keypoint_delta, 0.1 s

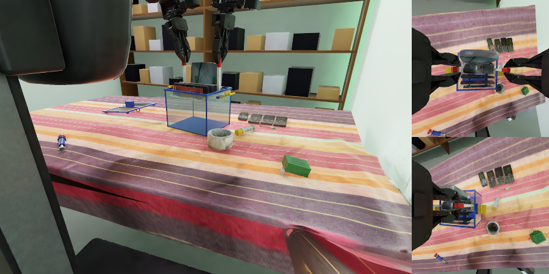R 52 39 895, -10 99 7, -56 0 -83, 16. L -91 38 992, 24 96 -16, -56 0 -83, 16. Camera 321, 0 38 93, 100 0 0

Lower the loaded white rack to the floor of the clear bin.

R499517500489500485507499511 L500516499509499513491499487
